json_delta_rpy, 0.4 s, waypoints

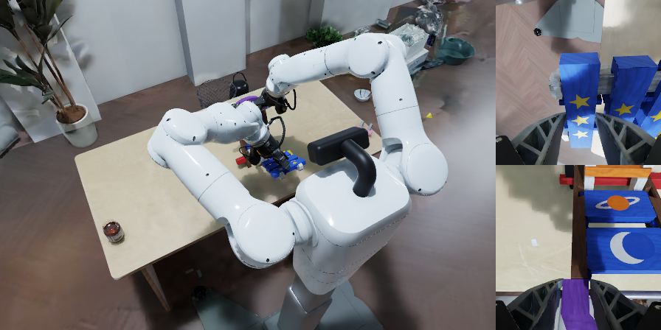R 585 -121 214, 42 3 -91, -7 100 0, 24. L 330 -76 167, -30 -49 -82, 93 4 -37, 26. Camera -277 364 1099, 56 -27 -78, -43 -90 0

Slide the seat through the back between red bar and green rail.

{"right": {"position": {"x": 0.0, "y": -0.1, "z": -0.1}, "grip": 0.00}, "left": {"position": {"x": 11.3, "y": 1.5, "z": -5.8}, "rotation": {"roll": 0.1, "pitch": 0.0, "yaw": 0.0}, "grip": 0.00}}
